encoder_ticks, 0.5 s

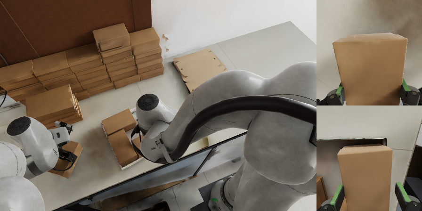R joints 39 1 -6 -156 0 157 117, 336 -62 78, 0 0 -100, -99 -13 0, 85. L joints -1 2 7 -155 -1 157 46, 403 321 76, 0 0 -100, -61 -79 0, 79. Camera 13 35 975, 47 -19 -86, -37 -93 0
2494,2057,1976,274,2045,3829,3385,85,2036,2068,2125,283,2035,3832,2572,79

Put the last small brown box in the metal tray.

2498,2057,1975,273,2044,3829,3389,86,2032,2073,2127,285,2035,3835,2569,79
